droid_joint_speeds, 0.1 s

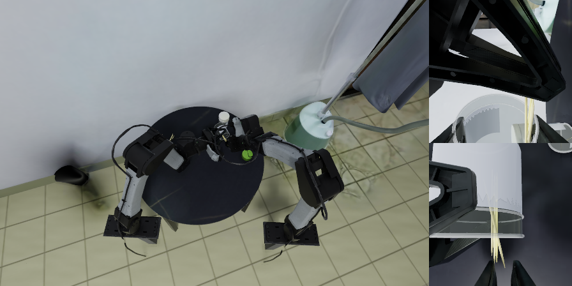R joints 29 99 59 -14 -17 14, 350 -58 86, 35 54 -76, 44 -82 -37, 14. L joints -34 124 47 74 23 91, 383 -30 106, 54 -84 -5, -3 4 -100, 48. Camera -159 5 962, 50 0 -87, 4 -100 2

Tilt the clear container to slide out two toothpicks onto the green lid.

[0.01, -0.06, -0.01, 0.00, 0.02, 0.01, 0.87, -0.02, 0.01, -0.01, 0.04, -0.07, -0.40, 0.56]
